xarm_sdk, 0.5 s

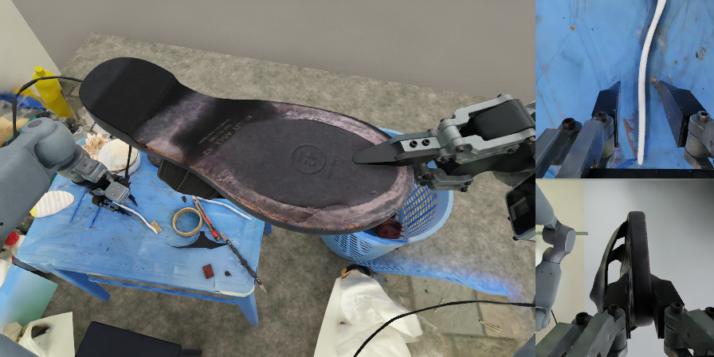R 254 -15 651, -34 94 7, -3 -9 100, 15. L 446 472 18, -2 -27 -96, -95 31 -7, 31. Camera 105 36 866, 50 8 -86, 15 -99 0
right.set_servo_cartesian([254.0, -14.9, 650.7, 85.8, 3.1, -160.3])
right.set_gripper_position(127)
left.set_servo_cartesian([446.3, 472.3, 18.3, -176.0, -15.0, -108.9])
left.set_gripper_position(259)

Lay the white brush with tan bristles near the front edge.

right.set_servo_cartesian([254.1, -14.8, 650.5, 85.8, 3.2, -160.3])
right.set_gripper_position(0)
left.set_servo_cartesian([445.2, 472.0, 13.7, -176.1, -15.2, -108.9])
left.set_gripper_position(250)
